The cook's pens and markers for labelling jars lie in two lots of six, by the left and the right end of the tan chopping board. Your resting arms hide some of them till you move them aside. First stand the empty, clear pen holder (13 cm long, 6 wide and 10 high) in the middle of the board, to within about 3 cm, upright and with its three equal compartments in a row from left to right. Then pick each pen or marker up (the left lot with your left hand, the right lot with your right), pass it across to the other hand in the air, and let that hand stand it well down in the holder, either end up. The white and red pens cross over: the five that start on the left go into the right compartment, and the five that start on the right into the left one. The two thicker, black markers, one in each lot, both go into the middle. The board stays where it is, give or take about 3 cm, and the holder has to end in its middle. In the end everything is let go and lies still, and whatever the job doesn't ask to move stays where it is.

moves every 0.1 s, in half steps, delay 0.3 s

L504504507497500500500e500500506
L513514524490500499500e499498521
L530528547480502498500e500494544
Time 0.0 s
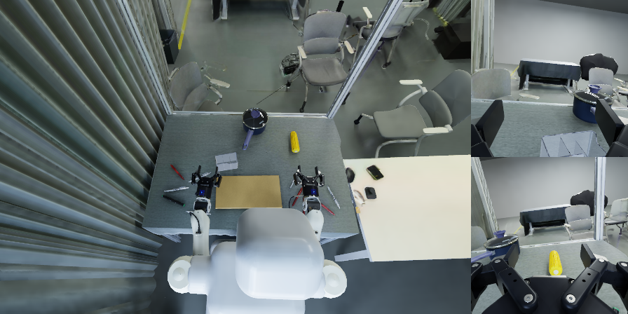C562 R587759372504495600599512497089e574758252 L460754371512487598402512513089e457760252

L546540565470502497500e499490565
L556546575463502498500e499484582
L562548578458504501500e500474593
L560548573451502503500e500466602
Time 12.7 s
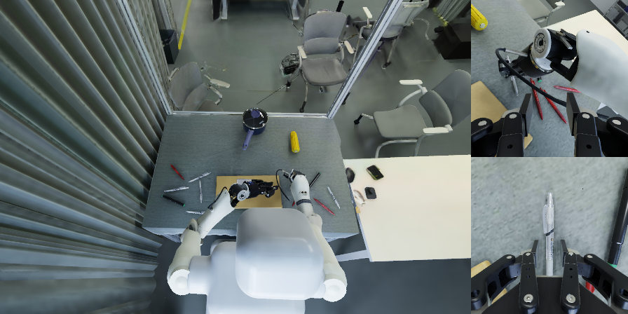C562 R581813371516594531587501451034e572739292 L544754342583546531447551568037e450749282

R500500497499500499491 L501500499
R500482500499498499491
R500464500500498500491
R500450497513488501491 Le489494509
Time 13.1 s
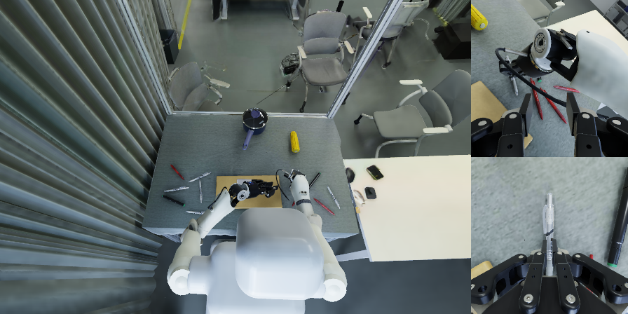C562 R581813371517594531587501451010e572740292 L544754342583546531447551568037e450749282

R494448489524476501491 Le488492510
R491460469527472501491
R483466462526472502491
R479472455524474504491
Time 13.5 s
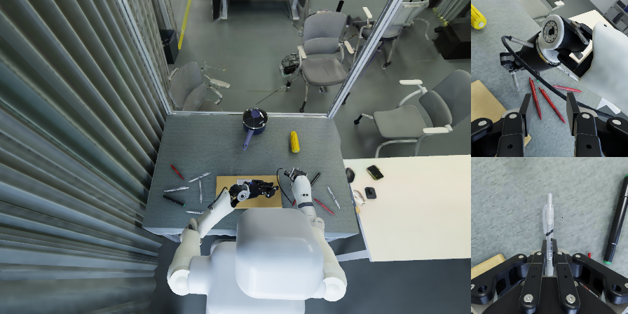C562 R579804371513592537590505457010e576743286 L544754342583546531447551567037e450749283

R478472454526474502491
R476478453526472502491
R475480451526472502491
R476484450526474502491
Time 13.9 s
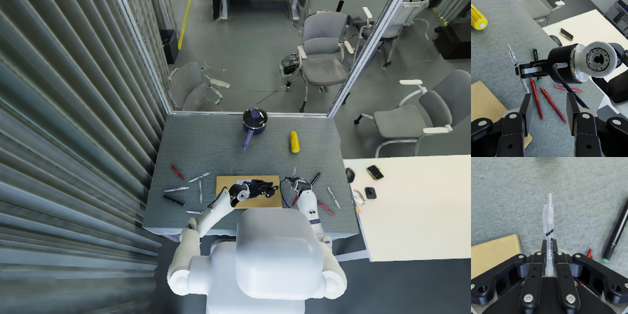C562 R574795364500581558597514481010e584751267 L544754342583546531447551568037e449749283

R473484450526474502491
R475486448526474502491 Le490494507
R473488450524474504491 L501500499e490494507
R472488448524472504491
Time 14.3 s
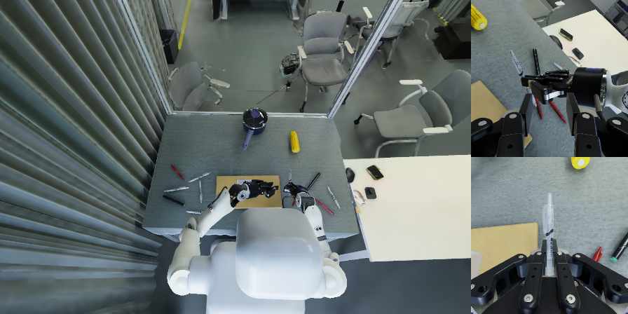C562 R568791356487570571598517502010e589754252 L544754342583546531447551568037e449748284

R472484451526472502491
R472484451524474501491
R468482453524472501491
R468478456526472502491
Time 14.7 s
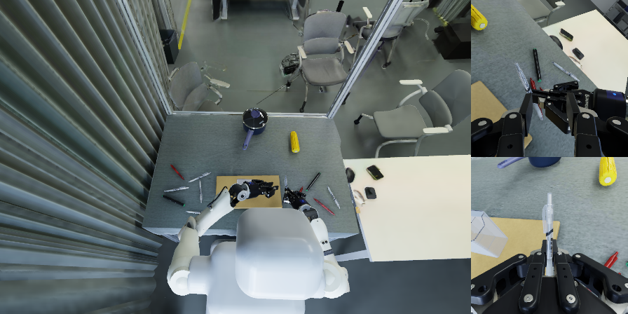C562 R562787346469554579595517525010e594752239 L544754342583546531447551568037e448748284

R468474458526472502491
R466470463526472502491
R470468471523474502491
R481480485513484501491
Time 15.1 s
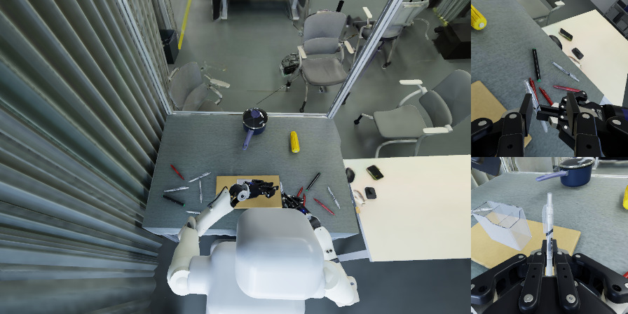C562 R555781338452537580588512547010e599749231 L544754342583546531447551568037e448748285

R486478495516484501491
R482472499521480501491
R487478502517484500491 Le493494507
R490480505508492500491 Le493494507
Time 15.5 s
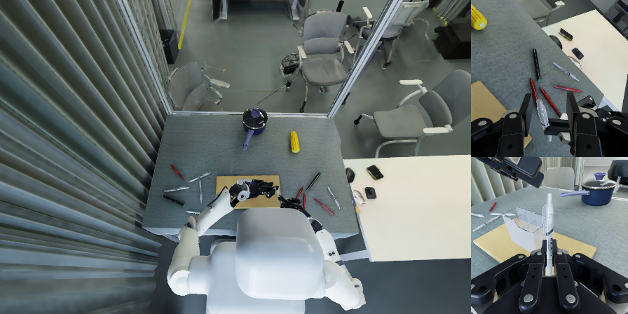C562 R549776333439525575579506561010e603747230 L544754342583546531447551568037e448748285

R493482507
R493482507e513492512
R496486507e514492511
R495488506
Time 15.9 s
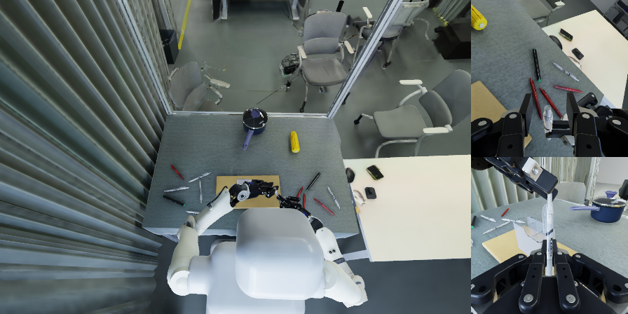C562 R547772333433518572573500568010e604746232 L544754342583546531447551568037e447747285

R495486506
R495484506
R497488506
R499494504 L500500500500498500463
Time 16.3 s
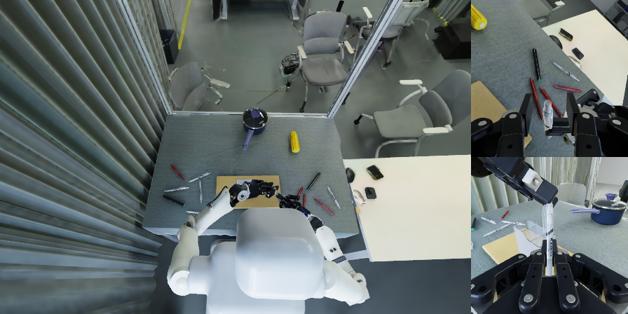C562 R546769334432518572573500569010e606745234 L544754342583546531447551568037e447747285

R500496503 L500500500500498500463
R500496503 L500500500500500500476
L501502499500500500492
L501500499500500500492
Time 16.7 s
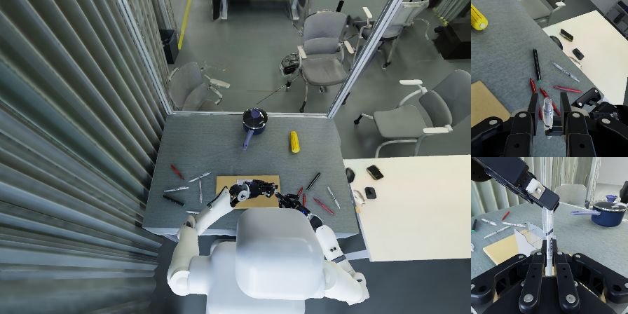C562 R545768334432517572573500569010e606745234 L544754342583546532446551567017e447747285

L501500499500500500492
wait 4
R500498500500500500525
R500500500500500500525
R500502500500500500519
R501504499
hold
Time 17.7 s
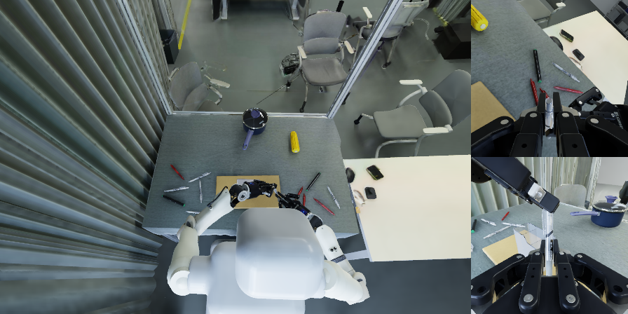C562 R545767335432517572573500569022e606745234 L544754341583546532446551567010e447747285

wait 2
R512502490494506500500 L485494507504500504492
R523500478490512499500 L472486515506500508492
R532510481484520499500 L455478524509500511492
R535522489482524499500 L447472530512500514492
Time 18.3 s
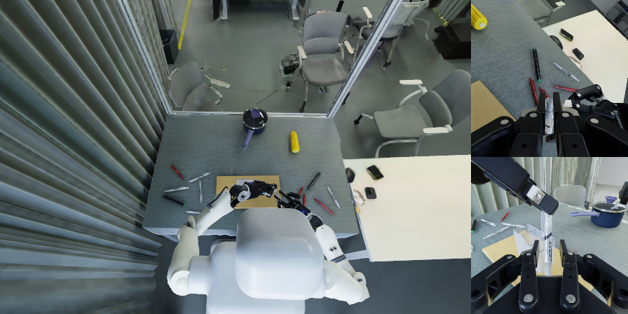C562 R546767334434518573574501567033e606745233 L544754341583546532446550568010e446746286

R534528496479526499500 L441470530513500515492
R533528501479528499500 L441470530515500514492
R528528505479528499500 L440472531513500515492
R527530506479528499500 L440474531513500515492
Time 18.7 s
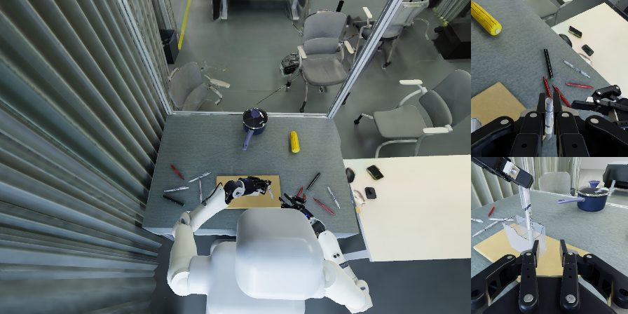C562 R553771332447529580584507553033e605744227 L534749346579551534442540571010e440742289

R527528509480528501500 L440476531513500515492
R526528508480528501500 L440480531513500515492
R526528511482526499500 L440484531513500515492
R524528512482526499500 L437490531512500514492
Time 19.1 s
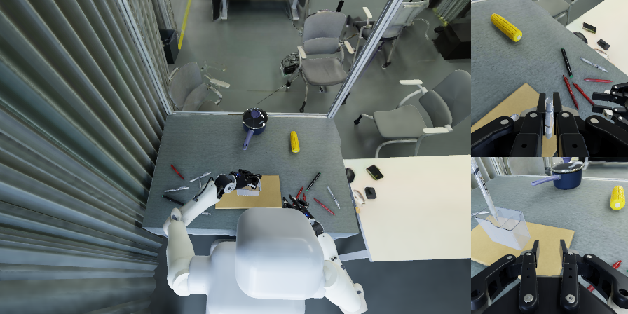C562 R559777333463541583593512535033e601746225 L524745351574556538440529574010e433737292

R527528512482528499500 L439508530512500514492
R526528513482528499500 L440524529513498515492
R524530512479528499500 L464546518507498510492
R523530514480528501500 L483566506502500507492
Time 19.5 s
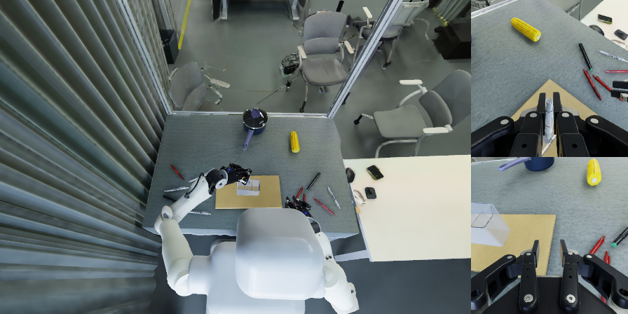C562 R566784335480554582598515514033e596750227 L512742357568559543438515577010e426732293

R520528514482526499500 L496576499
R522530512482526499500 L499572499
R520530514482526499500 L500570497
R519530512482526499500 L500564500
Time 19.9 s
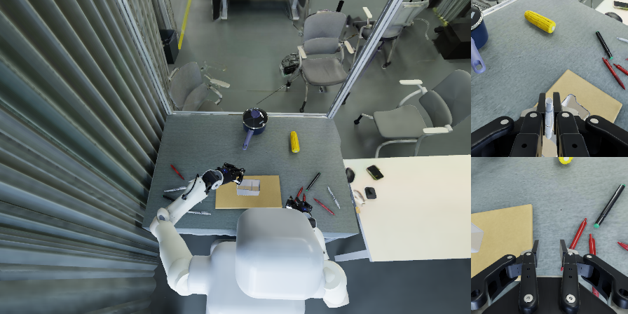C562 R572791337498566575599514490033e590753232 L506751360564561547437507577010e422733290

R507516510489516500500 L501542499
R506518508489514500500 L501534499
R513526507486520500500 L500534500
R509520508489516500500 L499532499
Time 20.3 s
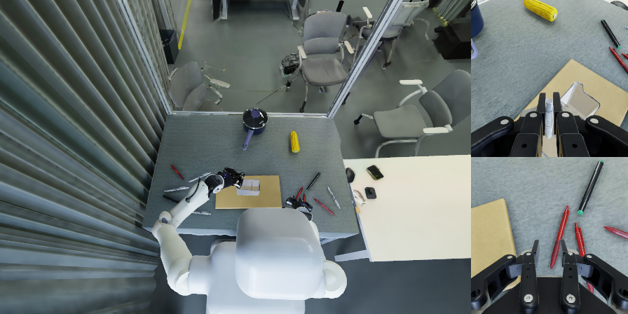C562 R577797338512576564595510471033e585756239 L506764360564561546437507577010e423736288

R503516506489514500500 L500526500
R503516503487516499500 L501522501
R500512506490514499500 L501520499
R497510506494510500500e471504519 L500516500
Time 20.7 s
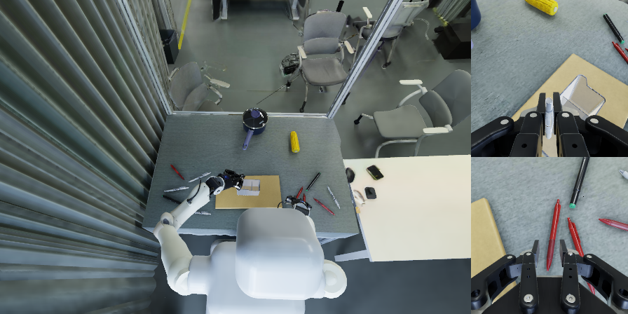C562 R580802339519581555591506459033e581757244 L506769361564561546437507577010e424738287

R497510503494510500500e469504515 L500518500
R497514500493512502500 L500518500
R497512503492510500500 L501518499
R497508503494506500500 L501514499
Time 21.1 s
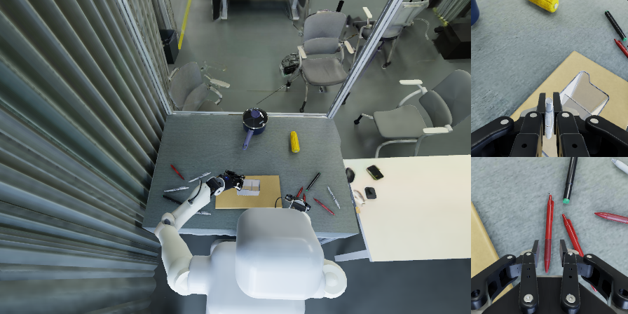C562 R581805339525585547587502450033e577757249 L506772361564561546437507577010e425738286

R496500504 L499508499
L499504499
hold
hold
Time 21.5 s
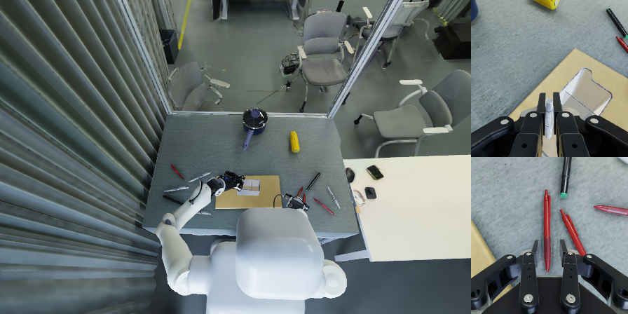C562 R580807339528587542583500445033e574758252 L506775361564561546437507577010e426739286

hold
R499508501 L500502500500500500515
R499518501 L500502500500500500515
R499524499 L494486497500500500511
R500522500 L490470493
R501516499500500500482 L490460493
R500510500500500500482 L490460493
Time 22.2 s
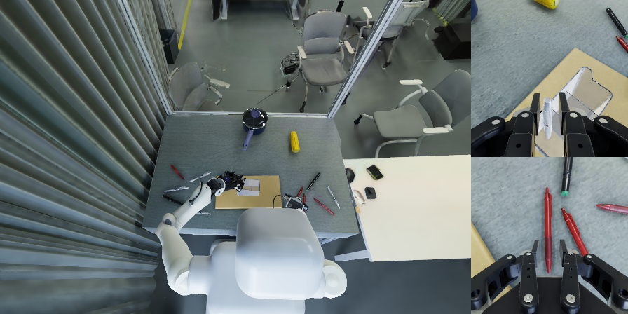C562 R580810340528586542583500445033e574758252 L506775361564562546437507577022e425739286

R500504500499500501473 L496460493497500494500
R500502500499500501482 L500458492494498492500
R500486500500500500492 L510462490496498493516
R501470499500500500492 L517464488497500492516
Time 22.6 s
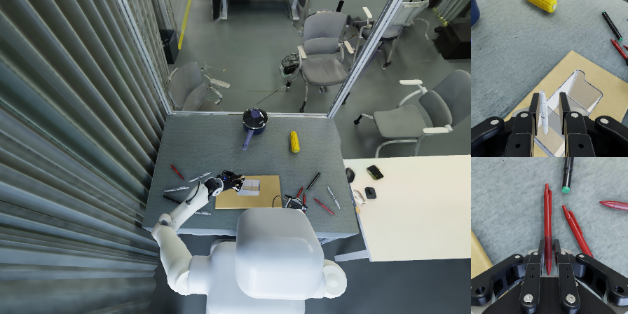C562 R580812340528586542583500445013e573758252 L504768358565562545437509577022e423737285

R500462500510490501492 L525470485495500490510
R499464501520480502492e517502456 L529474486494500492500
R497468492523474502492 L534478485494500492500
R494470489524474501492 L535480486494500492500
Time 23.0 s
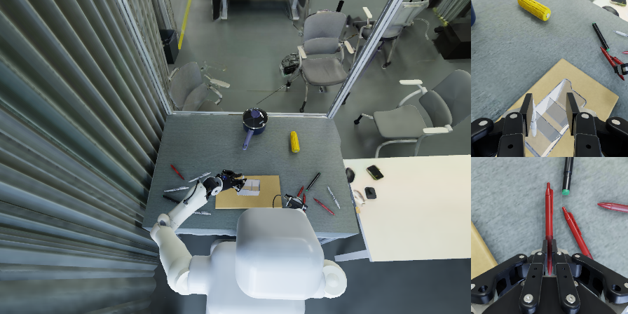C562 R579807340526585545585502447009e575758250 L507761356568559543437516576038e423737285

R490472485524474501492 L536482485494500492500
R484474485523474502492 L538484486495500490500
R483478484523474502492 L538486486495500490500
R480478481524474501492 L538490483494500492500
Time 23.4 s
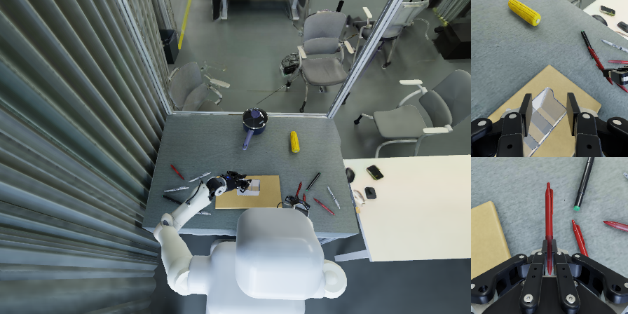C562 R577800340515577562593511464009e578757241 L513758353570558541438522575038e425738286

R478482479524474501492 L538492483494500492500
R475486479523474502492 L541492483493500490500
R475488479523474502492 L541494483493502490500
R473488480524472501492 L539494485494502492500
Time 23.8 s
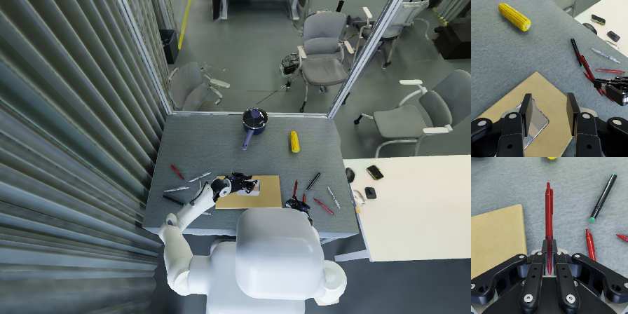C562 R572794338498562579598517488009e584755230 L521756350574555539439530574038e430741287

R471492478521472501492 L538496486493500493500
R471492478523474502492 L538496486494500492500
R471490481523474502492 L539498485494500492500
R471490481521472501492 L539500485493500493500
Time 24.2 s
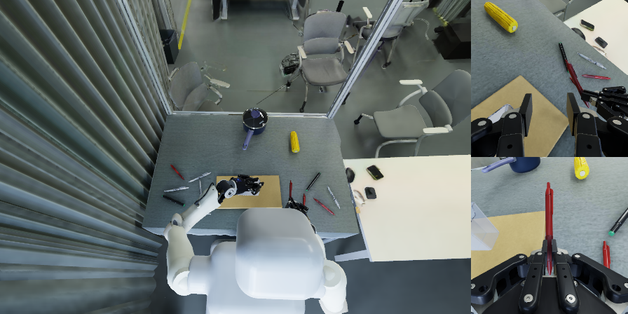C562 R565790334481546586598519512009e589752223 L528755347577552536441537572038e435743287

R473486485524472501492 L541498486493500490500
R473484485524472501492 L539498488493500490500
R471482489523474502492 L535498486493500493500
R473478494524474501492 L534498488494500492500
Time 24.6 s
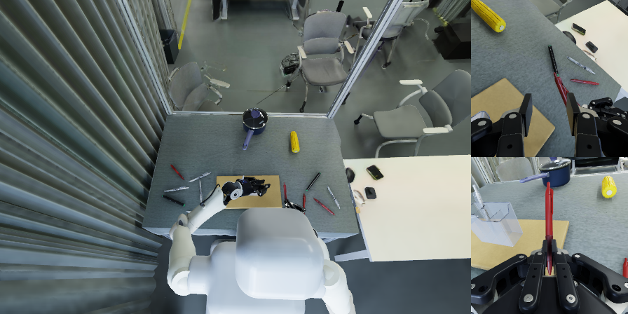C562 R559787332465532588593517531009e593749221 L535754345580550534443542571038e440745287

R476474499524472501492 L528498491494500492500
R477472501526472502492 L524500489494500495500
R480470506526472502492 L514498494
R483472509521476501492 L506500497
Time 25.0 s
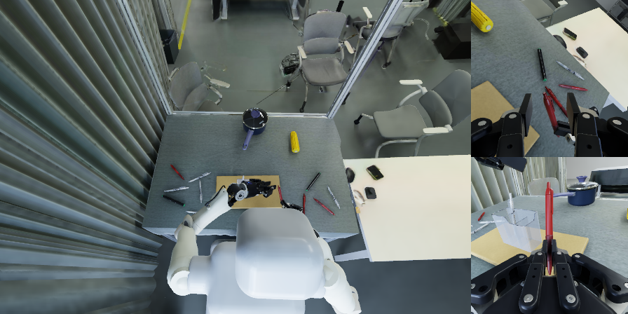C562 R552782329445513582583509554009e598748225 L542754342583546532446549568038e445746286

R493480510514486500492
R495484506506494500492
R495486506e516492512
R495484506e517490511
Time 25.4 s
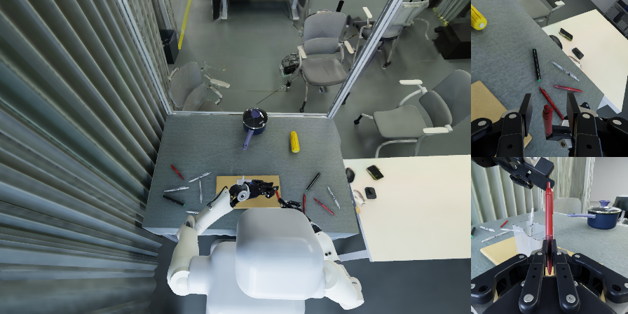C562 R549777330433501574574501567009e602747231 L544754341583546531447551568038e447747286

R496488504
R496488504
R495486506
R495486506
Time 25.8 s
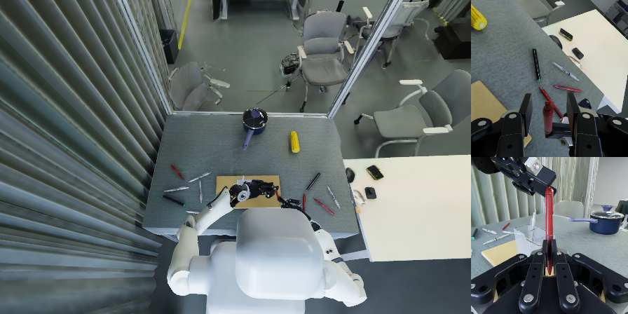C562 R548774331432500573573500568009e604746233 L544754341583546531447551568038e447747286

R499490504
R500494503 L500500500500500500462
L500500500500500500462
Re509496505 L500500500500500500476
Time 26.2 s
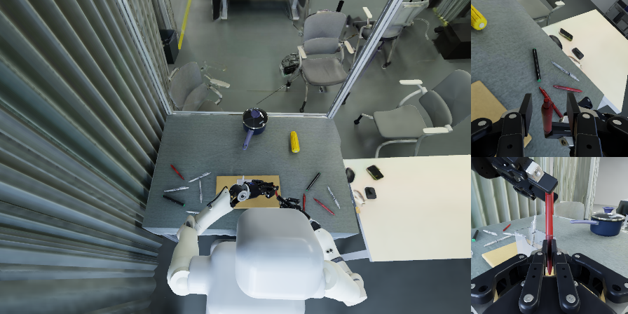C562 R547772332431501573573501569009e604746234 L544754341583546531447551568038e447747286

Re509496505 L500498500500500500492
L500498500500500500492
L500500500500500500492
hold
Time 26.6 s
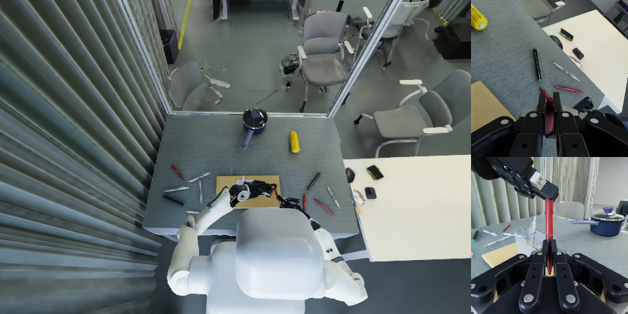C562 R547772332432501573573501568009e604746234 L544754341583546531447551568009e447747286

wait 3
R501500501501500501526
R501500501501500501526
R500502500500498500520
hold
hold
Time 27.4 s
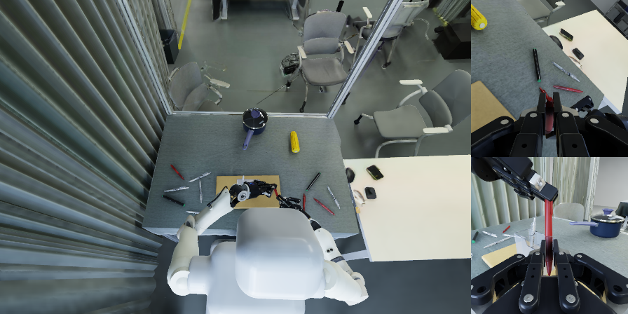C562 R547771333432499573573500568021e605746234 L544754341583546531447551568009e447747286

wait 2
R511502488494504497500 L486494506503500503492
R523504478489508495500 L472488512507500507492
R535512478480512492500 L454478522510500510492
R541520483473514491500 L443472528512500511492
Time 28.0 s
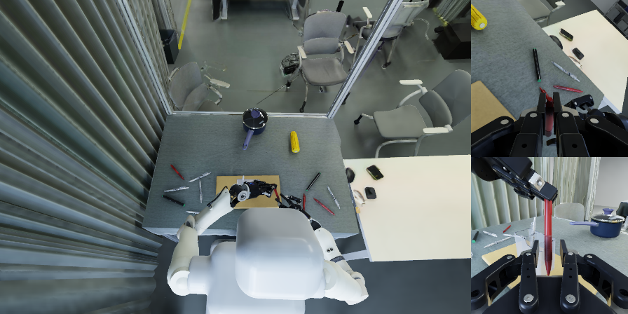C562 R547771332432500573573501568033e605745234 L544754341583546531447551568009e446747286

R542522490471516489500 L437470531513500512492
R541524492471516489500 L439470530513500512492
R538524495473516491500 L439470530513500512492
R541526497473516491500 L437472531515500514492
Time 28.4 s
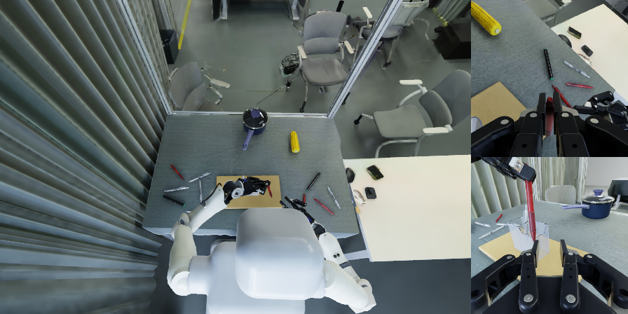C562 R554774329439516577579507561033e609742228 L534750345580550534443542571009e440743288

R540526499473516491500 L434476532513498515492
R538526500471516489500 L434478532512498514492
R537526502473516491500 L434484532513500512492
R538522506474514489500 L434490532513500512492
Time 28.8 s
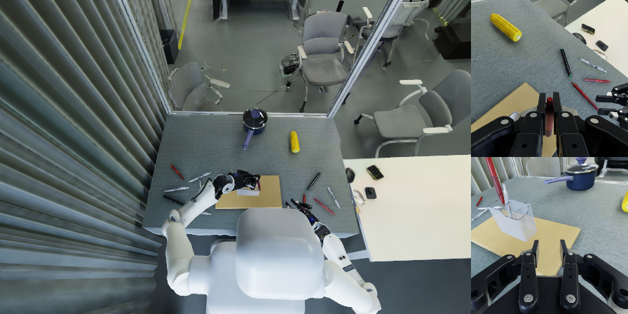C562 R563780329450537578586513549033e611739226 L522746351575554538440530574009e431738291

R538522506474516489500 L434506529512500514492
R537520507474516489500 L437518529512500514492
R536524506473516491500 L458542521509498508492
R536522506476516491500 L478562509504498504492
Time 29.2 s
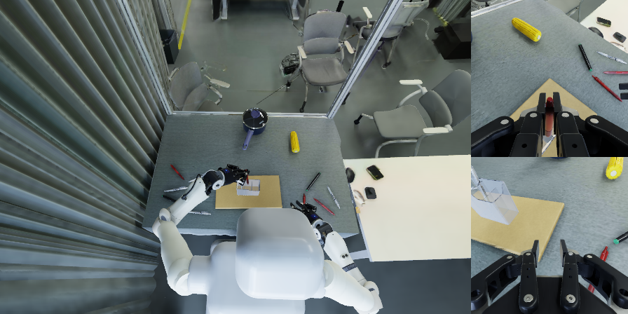C562 R572787329465559573593514534033e612739228 L508744357569558543438516577009e423733290

R534524505473516491500 L493576499
R534526505473514491500 L494574500
R534526508476514491500 L499570499
R530526506476516491500 L499562499
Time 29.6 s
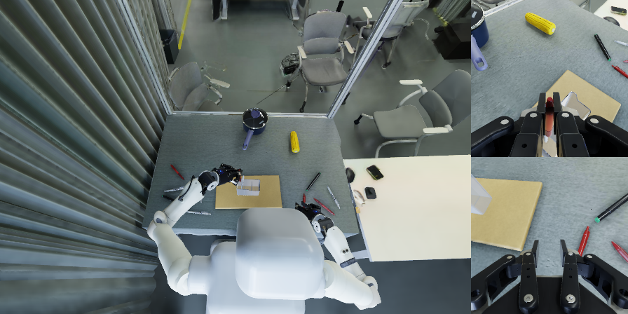C562 R579792329476573564597513521033e612740232 L502752360567558547437510577009e420733288

R517516505486510495500 L501540499
R514516505486508495500 L500532500
R518524501479512494500 L501532501
R514518505483510495500 L500530500
